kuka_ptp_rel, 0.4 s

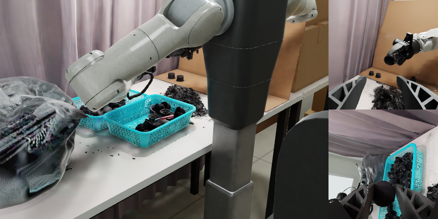R joints -57 -12 33 -100 124 36 28, 409 -162 210, 36 90 -24, 17 -31 -93, 31. L joints 64 -26 -27 -113 -60 -16 -20, 370 9 208, 38 -92 0, -92 -38 13, 47. Camera -642 973 626, 63 -67 -39, -72 -69 1

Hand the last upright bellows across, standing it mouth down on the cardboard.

R: PTP_REL {A1 3.63, A2 1.12, A3 0.45, A4 3.31, A5 -11.29, A6 3.00, A7 -9.77}
R: GRIP(0.0)
L: PTP_REL {A1 0.26, A2 6.67, A3 0.70, A4 -15.64, A5 -3.61, A6 21.73, A7 21.45}
L: GRIP(47.1)
